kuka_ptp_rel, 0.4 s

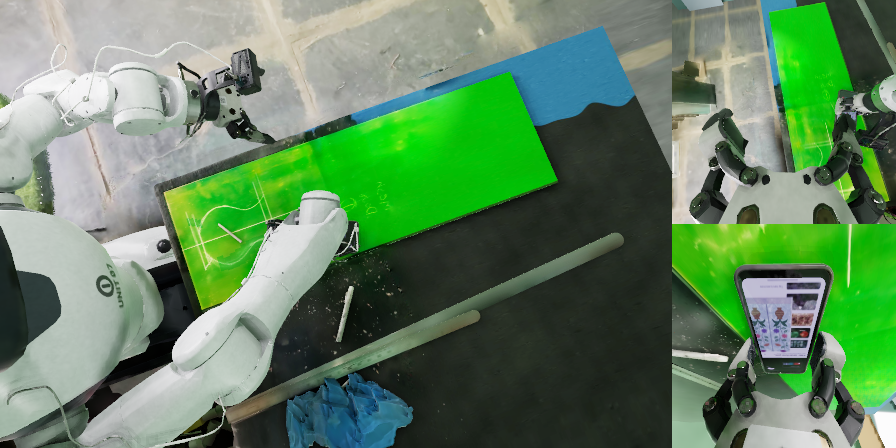R joints 19 -106 -64 -53 -70 -46 -29, 476 5 29, 0 0 -100, 38 93 0, 79. L joints 70 -54 -86 -136 57 23 -82, 456 244 273, 81 -11 -58, -14 -99 0, 120. Camera 451 -128 1162, 5 13 -99, 94 -34 1

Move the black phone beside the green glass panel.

R: PTP_REL {A1 8.08, A2 6.44, A3 0.41, A4 -19.36, A5 -0.99, A6 7.79, A7 6.44}
R: GRIP(61.8)
